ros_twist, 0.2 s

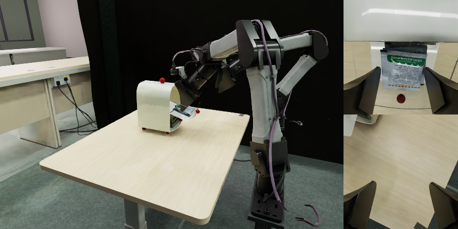R 273 -186 166, 73 34 -59, 42 -91 0, 87. L 356 41 129, 66 6 -75, 8 -100 -2, 72. Camera 23 883 419, 40 -85 -34, -91 -42 0

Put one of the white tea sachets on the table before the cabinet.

right_twist: {linear: {x: 0.000, y: 0.000, z: 0.000}, angular: {x: 0.00, y: 0.00, z: 0.00}}
right_gripper: {position: 0.087}
left_twist: {linear: {x: 0.000, y: 0.000, z: 0.000}, angular: {x: 0.00, y: 0.00, z: 0.00}}
left_gripper: {position: 0.067}
